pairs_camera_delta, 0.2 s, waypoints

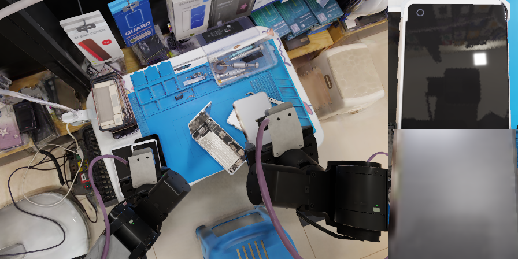R 146 21 536, -18 -39 90, 94 -34 4, 76. L -113 113 677, -13 -33 94, 97 -23 5, 66. Camera 745, 0 -16 -99

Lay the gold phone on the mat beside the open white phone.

R: position x=+0 y=+0 z=+0 grip=-15 | L: position x=+36 y=-12 z=-4 rotation rx=+2.1 ry=-1.4 rz=-7.6 grip=-15
